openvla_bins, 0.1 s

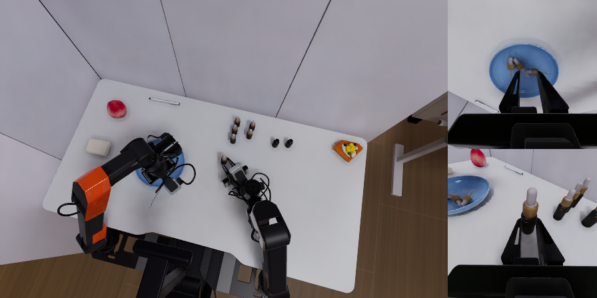R 5 48 995, -54 -72 44, 83 -53 16, 22. L -214 87 933, 2 29 96, -76 63 -18, 27. Camera 1021, 0 -31 -95

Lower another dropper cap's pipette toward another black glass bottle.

146 116 135 128 131 137 0 123 124 133 128 116 87 74
